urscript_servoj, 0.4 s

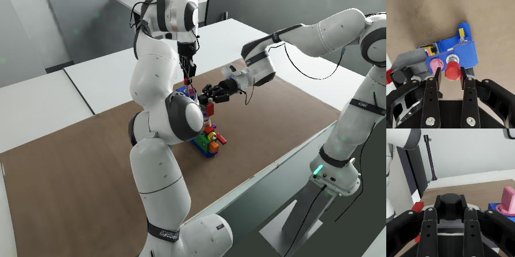R joints 18 -4 6 -136 108 109 -129, 420 33 273, -1 100 -1, 99 1 -13, 29. L joints -11 39 -58 -51 32 71 -125, 533 27 307, -11 6 -99, 96 -26 -12, 35. Camera -175 522 868, 57 -42 -70, -59 -81 0
servoj([0.3202, -0.0617, 0.1106, -2.3815, 1.8898, 1.9019, -2.2551]) # right
rq_move(171) # right
servoj([-0.1895, 0.6823, -1.0049, -0.8838, 0.5498, 1.2418, -2.1741]) # left
rq_move(154) # left

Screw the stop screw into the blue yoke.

servoj([0.3216, -0.0617, 0.1109, -2.3821, 1.8898, 1.9019, -2.2551]) # right
rq_move(254) # right
servoj([-0.2194, 0.7133, -0.9984, -0.8335, 0.5832, 1.2145, -2.1699]) # left
rq_move(254) # left
